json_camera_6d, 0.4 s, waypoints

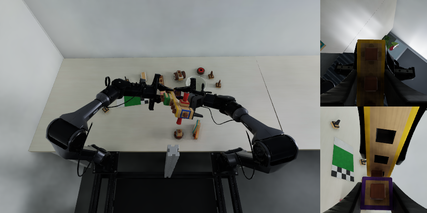R 81 -65 800, -84 -25 48, 3 -91 -41, 31. L 39 -59 766, 92 4 40, 20 -90 -38, 31. Camera 934, 0 -48 -88
{"right": {"position": [0.081, -0.065, 0.800], "rotation": [-0.543, 0.325, -0.774, 0.035, -0.912, -0.408], "gripper": 0.031}, "left": {"position": [0.039, -0.059, 0.766], "rotation": [-0.344, -0.428, 0.836, 0.201, -0.903, -0.379], "gripper": 0.031}}

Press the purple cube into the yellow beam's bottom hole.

{"right": {"position": [0.078, -0.065, 0.800], "rotation": [-0.544, 0.314, -0.778, 0.036, -0.918, -0.395], "gripper": 0.000}, "left": {"position": [0.040, -0.058, 0.766], "rotation": [-0.338, -0.430, 0.837, 0.205, -0.902, -0.380], "gripper": 0.000}}
